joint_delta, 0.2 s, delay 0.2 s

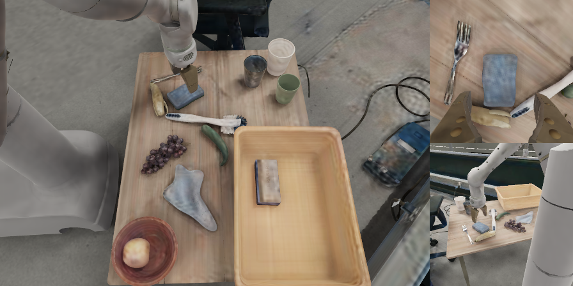R joints 30 33 35 104 -25 48 46, 477 165 89, 0 0 -100, 54 -84 0, 102. Camera 543 -423 774, 2 46 -89, 100 -6 -1

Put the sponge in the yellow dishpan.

R506518498505485485514501
